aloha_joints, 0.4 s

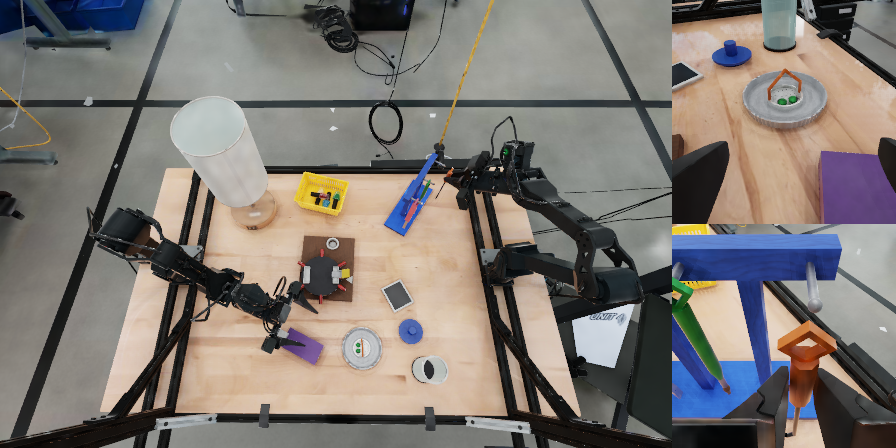R joints -80 60 27 -10 -39 -30, 253 -312 147, 46 71 -54, 84 -55 0, 12. L joints -22 100 25 52 -2 -1, -157 84 84, -33 -86 -39, -93 36 1, 79. Camera -253 6 932, 41 1 -91, 1 -100 -1
[-0.390, 1.737, 0.431, 0.901, -0.028, -0.013, 0.98, -1.404, 1.042, 0.474, -0.175, -0.677, -0.521, 0.15]

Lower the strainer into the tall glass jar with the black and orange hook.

[-0.390, 1.737, 0.431, 0.901, -0.028, -0.013, 0.99, -1.322, 0.865, 0.459, -0.396, -0.747, -0.615, 0.00]
